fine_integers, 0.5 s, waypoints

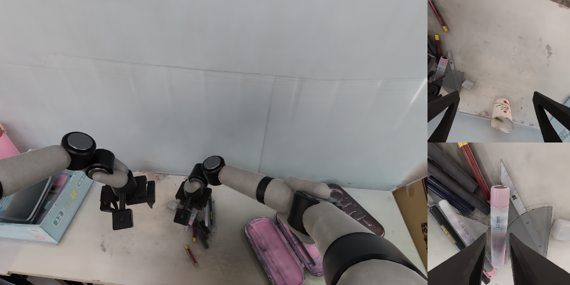R 456 64 25, 0 0 -100, 31 95 0, 28. L 372 220 171, 0 -1 -100, -18 98 -1, 89. Camera -4 -13 792, 71 2 -70, 1 -100 -2
45625,6448,2468,-4919,-31009,10,2774,37240,21998,17080,-2812,31256,-112,8932

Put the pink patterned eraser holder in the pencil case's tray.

45585,6682,1766,-4901,-30998,2,583,37243,21989,17102,-2810,31258,-111,8932
